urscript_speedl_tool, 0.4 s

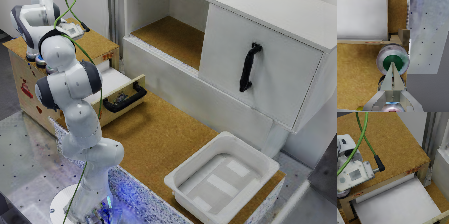R -464 988 1443, 1 100 -2, -66 -1 -76, 0. Camera 1267, 4 66 75, 100 -6 0

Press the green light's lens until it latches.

speedl(in_tool([0.000, 0.002, 0.026, 0.00, 0.00, 0.00]), a=5)
rq_move(255)
